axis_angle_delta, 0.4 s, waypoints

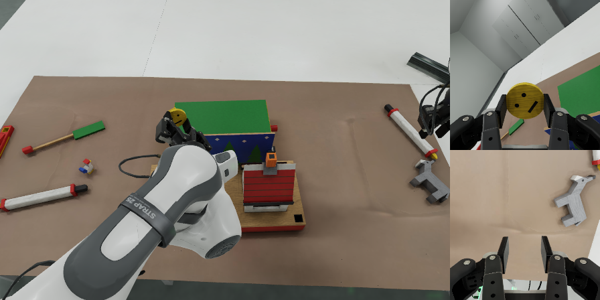R 462 -508 264, 0 0 -100, 7 -100 0, 40. L 458 125 292, 92 37 -13, 20 -72 -67, 51. Camera -2 -10 827, 57 2 -82, 4 -100 0

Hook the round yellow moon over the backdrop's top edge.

right gripper: 4.0
left position: 0.3 -6.1 -3.3; rotation: 0.71 -0.10 -0.69 24.7; gripper: 1.0
